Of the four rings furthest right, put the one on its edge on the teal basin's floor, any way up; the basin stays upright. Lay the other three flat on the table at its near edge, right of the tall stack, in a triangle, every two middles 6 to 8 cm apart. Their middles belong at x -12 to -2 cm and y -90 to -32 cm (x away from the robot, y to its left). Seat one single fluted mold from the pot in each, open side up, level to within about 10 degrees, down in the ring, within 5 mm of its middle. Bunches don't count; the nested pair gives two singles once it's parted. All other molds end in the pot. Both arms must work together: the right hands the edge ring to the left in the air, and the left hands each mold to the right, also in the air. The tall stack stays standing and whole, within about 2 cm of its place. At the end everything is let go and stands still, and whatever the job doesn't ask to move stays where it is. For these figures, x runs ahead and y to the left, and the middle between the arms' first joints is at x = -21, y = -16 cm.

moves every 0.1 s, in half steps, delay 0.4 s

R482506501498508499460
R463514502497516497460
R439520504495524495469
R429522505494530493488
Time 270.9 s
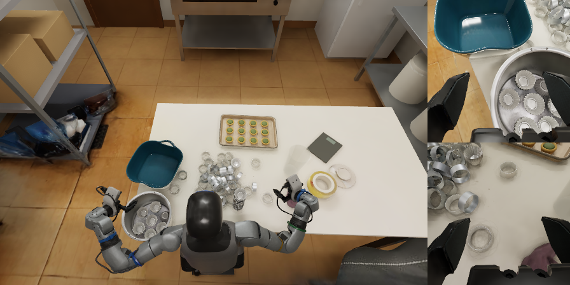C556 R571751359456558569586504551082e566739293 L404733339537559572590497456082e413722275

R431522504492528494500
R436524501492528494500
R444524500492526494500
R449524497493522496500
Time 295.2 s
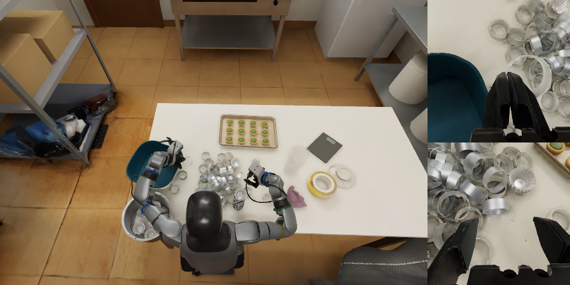C556 R535757375444565552563493577063e567735309 L457745390551575542574487435002e424714332

R529514478497504505500 L426526501493490514498
R534518472497504505500 L411530501493488519498
R522510482 L434524499493490514498
R520508482501502502500 L443538497493492514498
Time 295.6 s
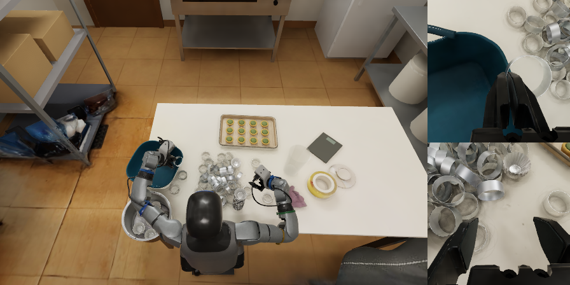C556 R541760372444564553566495575063e568735304 L446746391545578543578489438002e423712330

R521510478499502502500 L445554494493492514498
R526514472499504504500 L436568492490492517498
R518508483 L451546495493492514498
R516508481 L461552494495494514498
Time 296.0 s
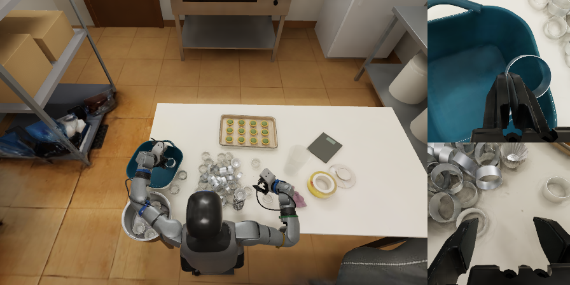C556 R546762369443563553567498574063e568736300 L435750391537583542581494442002e422713330

R519508478500502500500 L466568490493496512498
R522512473499504502500 L466578488491496513498
R522510473 L474564495494496510498
R523510469501504502500 L478558494496496509498
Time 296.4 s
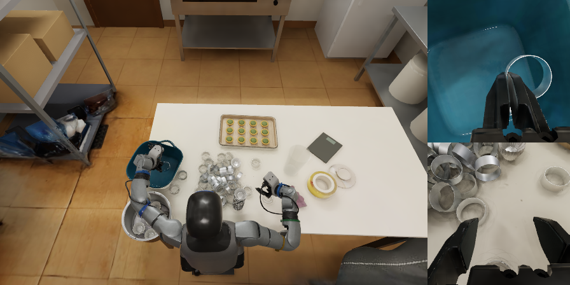C556 R550763365443561555569499572063e568737296 L427758390529587540583497445002e422716330

R522510467 L484544496498496507498e499530498
R521508470501504502500 L489532497e499526498
R517506473 L488512501
R516508473501504502500 L487504499
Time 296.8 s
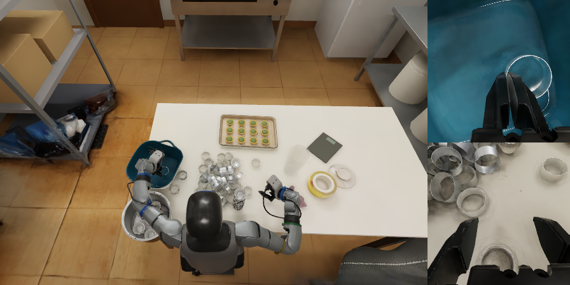C556 R553765362444561556570500571063e567737292 L424770388524590536584500445002e422720330

R514506475 L489506497
R513506478501504502500 L490506494
R509506481 L490506494499498502514
R507506481 L490506494499498502508
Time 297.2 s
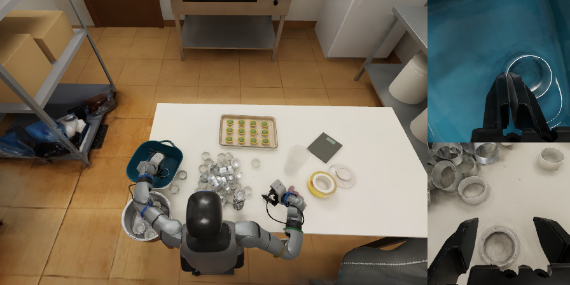C556 R557766357445560558572500569063e566737288 L423775389523590537584501446002e422724330

R506506482 L491506496
R506506482498502501500 L495504497
R507508480 L495484495
R507506480498504501500 L497470495
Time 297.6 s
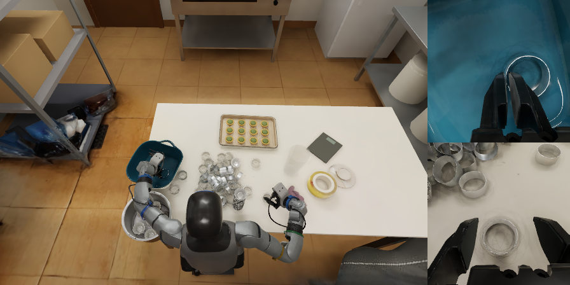C556 R559766355445558560574500568063e566738286 L423775389522590537584501446005e422724330

R507506480 L499464496
R504506484 L501478498
R499504490 L499482498
R500504492 L499482498
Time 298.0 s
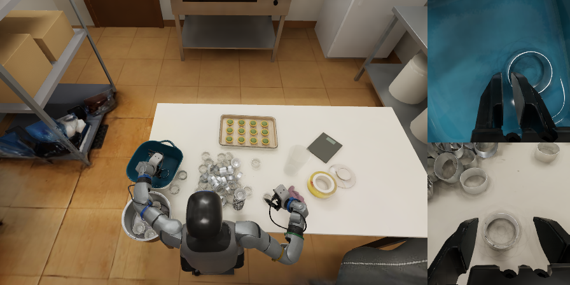C556 R560767353446558561574500567063e565738284 L422774388521590537585502447010e422723330

R500504492 L499480498
R499504490 L499484498
R500504492 L501486498
R498502494 L502486499
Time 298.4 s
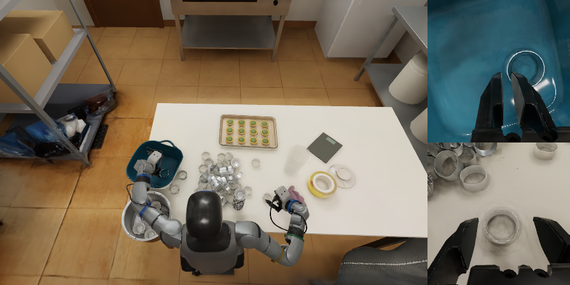C556 R561767352446558562575499566063e565738283 L421769388521591537585501447010e421721329

R497500497 L500486500
L500486500
L499490498
L498496499
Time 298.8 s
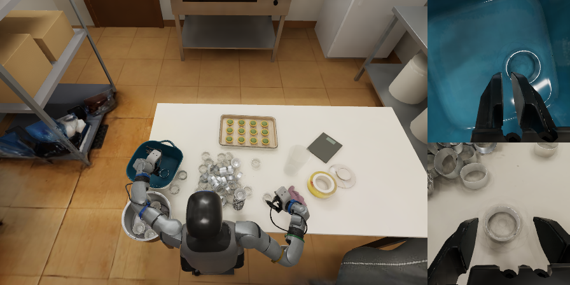C556 R561767351447558561575500566063e565737282 L421766387521591537585501447010e421719329

hold
hold
hold
hold
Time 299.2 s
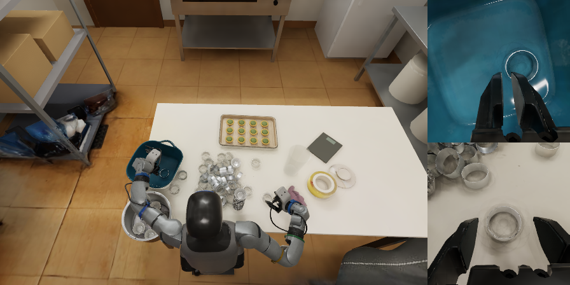C556 R561767351446558561575500566063e565737282 L421765387521591537585501447010e421719329

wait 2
R499510502 L519482503504502493500
R497518503 L536466503509504487500
R495528505 L556452501513504480500
R495536505 L568448500514504475500
R496538507 L575446501516504473500
R497530505 L553464498509504481500
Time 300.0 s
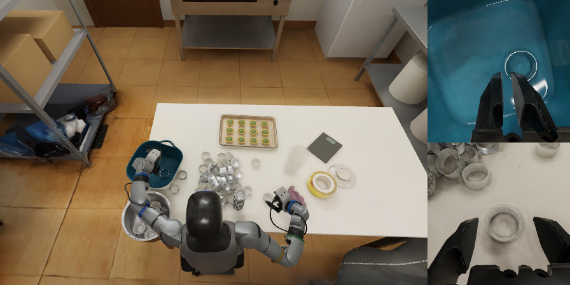C556 R560767351446558561575500567063e564738282 L422763387522590537585501447010e420718328

R499524502 L555464496509504481500
R499520502 L562462494508504477500
R497522503 L577454492511504472500
R499516502 L554466494507504480500
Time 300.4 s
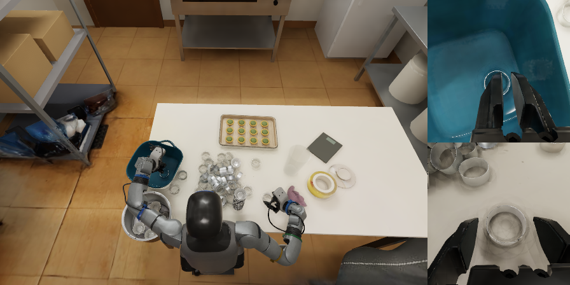C556 R559772352445558561574500567063e564740284 L433755388534583544583496444010e419717326

R500512500 L558466493507506480500
R500506500 L567464494506506478500
R500506500 L582458490507508471500
R500506500 L558468493503506479500
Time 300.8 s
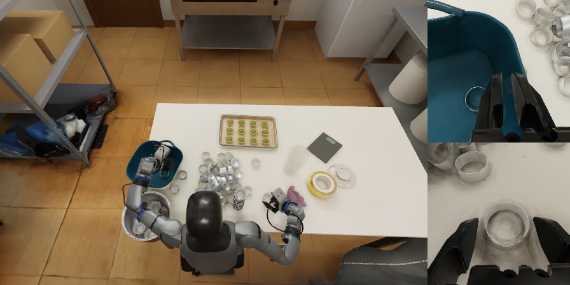C556 R559775353445558561574500567063e563741284 L443749387544576548581489443010e418717325

R500506500 L556466491503506479500
R500504500 L564464491502508477500
L577454487505510472500
L553468490503508481500
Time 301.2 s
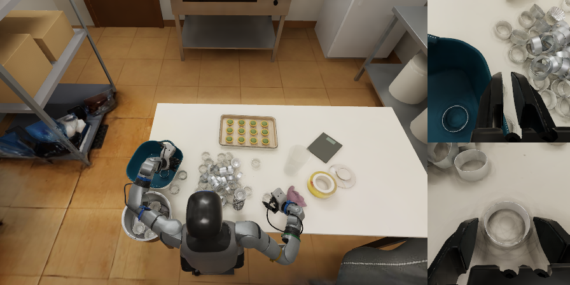C556 R559775353446558560574500567063e563742284 L454743387554568550578482440010e419719327

R500500500500500500474 L553466488501508479500
R500500500500500500474 L560462486500508477500
R500500500500500500487 L576454482501510473500
R500500500500500500491 L552462486501508479500
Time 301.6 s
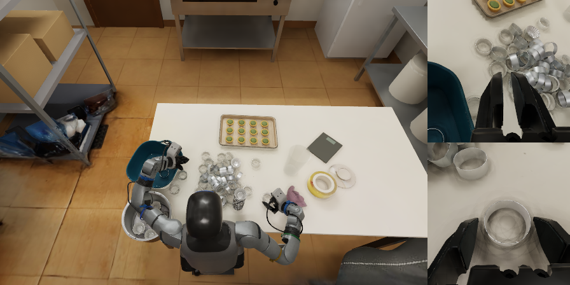C556 R559776352446558560575500566063e563742284 L464737386564559549573474437010e421720329

R500500500500500500491 L539460477503508481500
R500500500500500500491 L535452470506508478500
R500492500 L503458458508504483500
R500486500 L463474454509498494500
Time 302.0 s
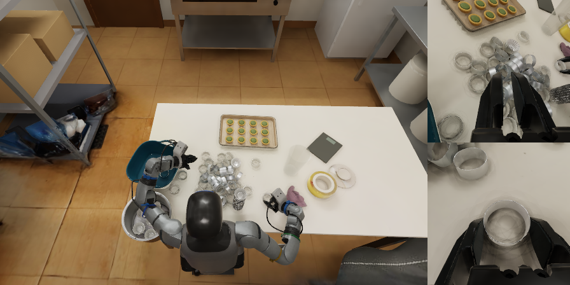C556 R559776352446558560575500566047e563742284 L475732385572551547567466434010e423722332

R500478500 L442482453509496502500
R501474502 L442484453509498502500
R499474502 L442486453509498504500
R501474502 L436490455509496504500
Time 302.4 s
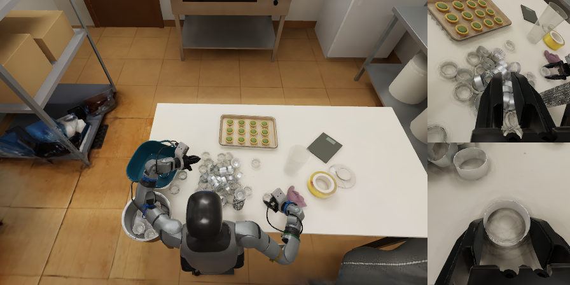C556 R559776352446559560575501566047e563742284 L477726381576544548563463432010e422723330

R500480500 L459488470509498504500
R500488500 L457486470509498504500
R500492500 L447488465509496504500
R500494500 L428490461510490508500
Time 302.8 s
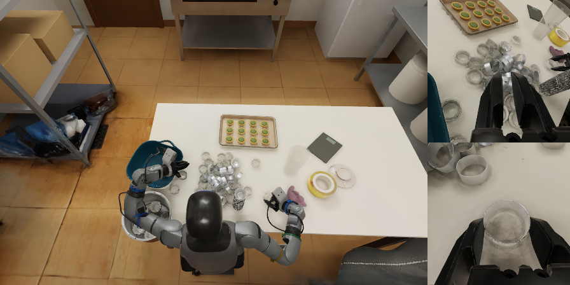C556 R559772353446559560575501566047e564740284 L464725373573544553567467434010e414722319

R500494500 L453480473514496505500
R500494500 L452478474514494505500
R500496500 L442486468512494505500e493508458
L426494462508490508500e494510448
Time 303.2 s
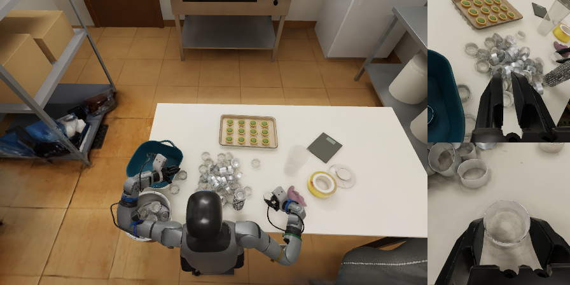C556 R559771353446559561575500566047e564739284 L456726368570544555570470435010e411722310

L448486475510492508500
L449480472513494509500
L441496464505494511500
L434502464504492514500
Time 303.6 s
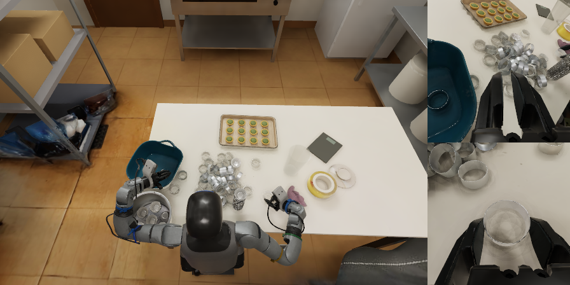C556 R559770353446558561575500566047e564739283 L445725362567543560573475436010e409725303

L450504462497498521500
L467510461490502525500
L480512470487504522500
L485510475489504520500e502470475
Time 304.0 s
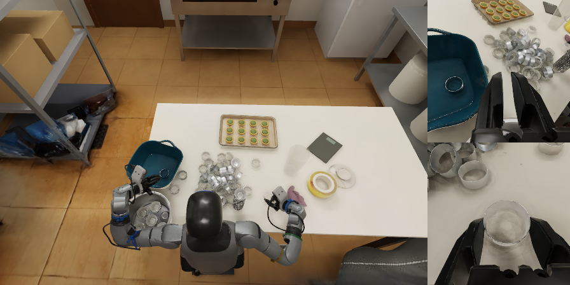C556 R559770353446558561575500566047e564739283 L435724356563544564576480438010e409725296

L489514476486504518500e502470477
L494510477488506518500
L497502482493506514500
L494508487493504512500
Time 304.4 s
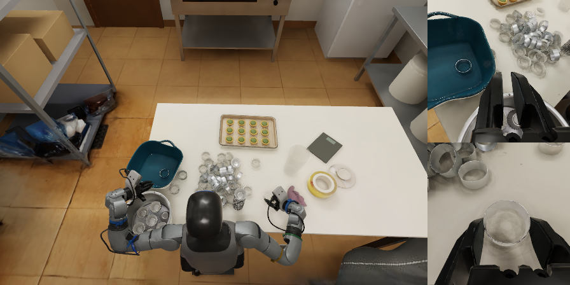C556 R559770353446558561575500566047e564739283 L429726350557555561578486439010e409723291

L495510489492502510500
L495510489492502508500
L495510489490502509500e504478484
L495510489490502509500e504476484
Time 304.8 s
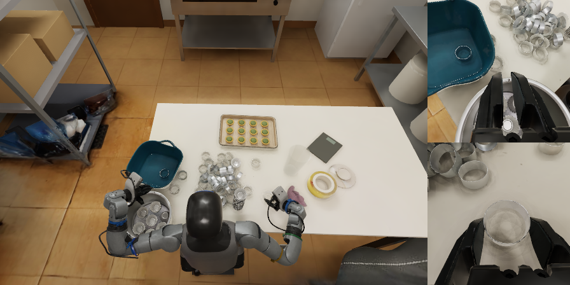C556 R559770353446558561575500566047e564739283 L427728346553564556578489438010e409719287

L500502492495504505500
L501494498
L499500498
L499504498
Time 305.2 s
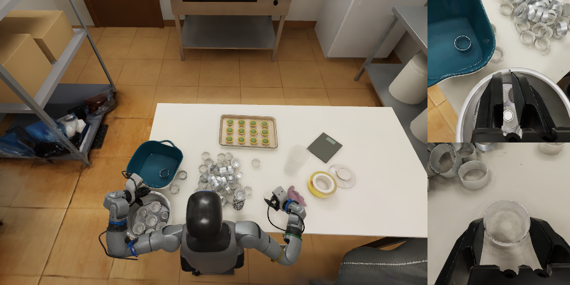C556 R559770353446558561575500566047e564739283 L426731344550570551578490438010e410717286

L499504498
L499504496
hold
hold
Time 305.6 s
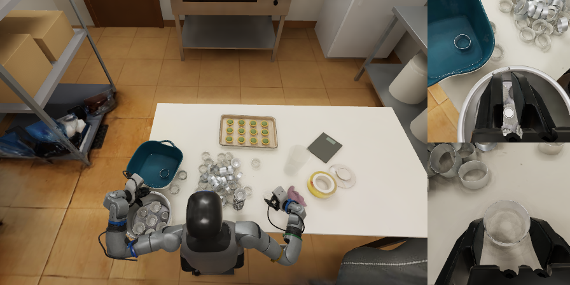C556 R559770353446558561575500566047e564739283 L426730344549571551577492436010e410716285

hold
R493502488500496500490 L498508492495506503500
R485502475500492500490 L498514484490510509500
R475502461502486501490 L491524473482518517500
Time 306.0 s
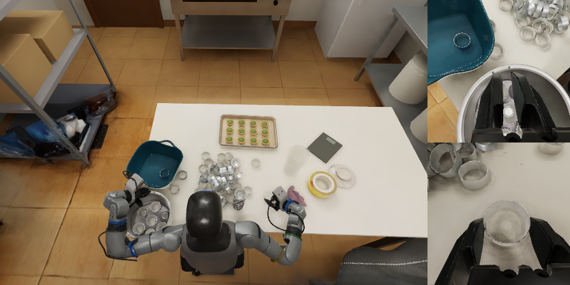C556 R559770353446558561575500566047e564739283 L426730343549571550577492437010e410716285

R469500454502482501490 L489530466480524524500
R475508461504484499490 L490532461478530527500
R481516474504488499490 L490526461480532526500
R490524486502494499490 L492524463481532524500
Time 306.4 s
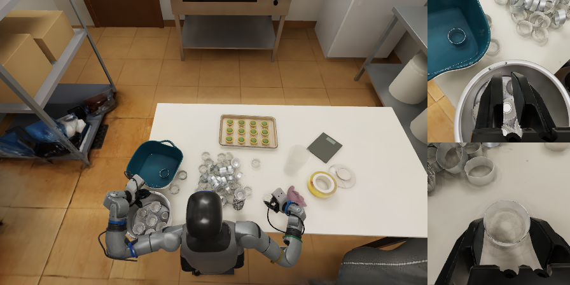C556 R558771349445559559573501568047e563739281 L426732341550575544574490434010e410714284

R494528491 L493522465481532524500
R498522494 L493524465481532524500
R499514496 L490526463480532524500
R499508498 L488528462480530526500
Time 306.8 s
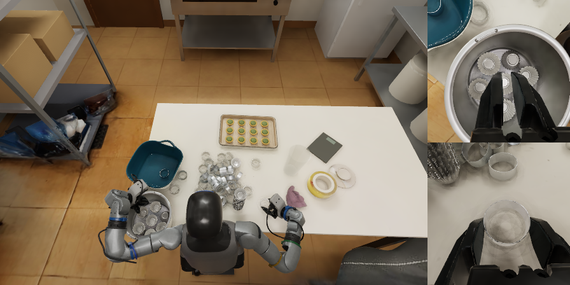C556 R554772344440558555567499574047e562739277 L423740333543588521564487425010e412708282

R499506498 L485530460478530527500
R498506499500500500514 L485532459476528527500
R497506497498500501514 L482532457476528527500
R499504498500500500510 L484542465481522522500e508478506
